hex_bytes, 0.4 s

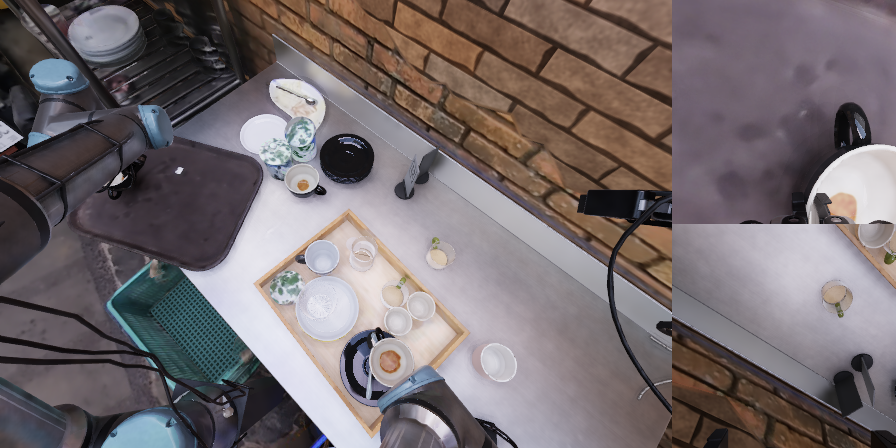R 351 343 170, 7 87 48, -99 1 13, 87. L -544 707 450, -18 98 -2, -98 -18 4, 8. Camera 766, 0 92 40, 100 0 0

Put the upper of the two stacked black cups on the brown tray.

80080080080080080000A7FE7F37FA8097F4806FFD
